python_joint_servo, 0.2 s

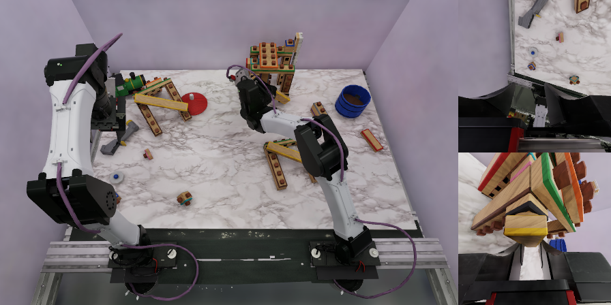R joints 32 137 99 17 51 -38, 575 -113 99, 91 -34 -23, -2 -59 80, 31. L joints 6 95 107 -90 -15 0, 277 386 245, 16 27 -95, 16 -96 -24, 65. Camera -107 49 848, 48 -1 -88, -1 -100 0
right.servo_j([0.566, 2.397, 1.736, 0.302, 0.893, -0.671])
right.gripper.move(0.031)
left.servo_j([0.111, 1.653, 1.863, -1.572, -0.258, 0.007])
left.gripper.move(0.065)

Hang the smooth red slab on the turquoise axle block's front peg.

right.servo_j([0.564, 2.392, 1.730, 0.319, 0.865, -0.680])
right.gripper.move(0.000)
left.gripper.move(0.064)
